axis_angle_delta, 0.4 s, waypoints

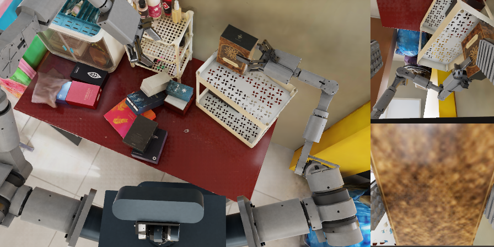R 581 -237 400, 50 85 -15, 86 -51 2, 62. L 455 64 564, -9 -54 -84, 99 -16 0, 80. Camera -40 -48 1334, 33 1 -94, 4 -100 0

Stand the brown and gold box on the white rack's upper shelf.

right position: 0.1 -0.1 -0.5; gripper: 2.1
left position: -0.1 -0.1 -0.5; rotation: 0.78 0.61 0.14 0.5; gripper: 8.0
